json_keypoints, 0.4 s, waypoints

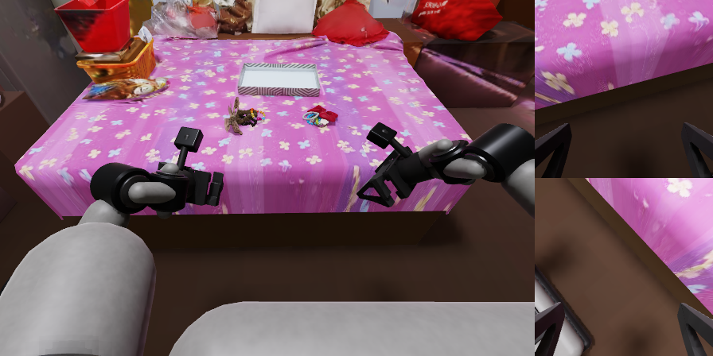R 468 -173 118, 39 45 -80, 76 -65 0, 89. L 468 211 119, 70 -17 -69, -25 -97 -1, 89. Base. Camera 63 59 556, 69 1 -72, 0 -100 -1
{"right": {"points": [421.6, -227.2, 214.0, 426.5, -137.3, 117.7, 509.6, -208.2, 117.7]}, "left": {"points": [384.2, 231.2, 202.8, 454.5, 157.8, 118.9, 481.4, 263.4, 119.9]}, "base": [0.0, 0.0, 0.000]}

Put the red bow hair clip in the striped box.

{"right": {"points": [421.8, -227.4, 214.5, 426.9, -137.6, 118.2, 509.9, -208.5, 118.3]}, "left": {"points": [384.8, 232.8, 203.6, 454.2, 158.4, 119.9, 481.5, 263.9, 119.7]}, "base": [19.4, -2.0, 0.001]}
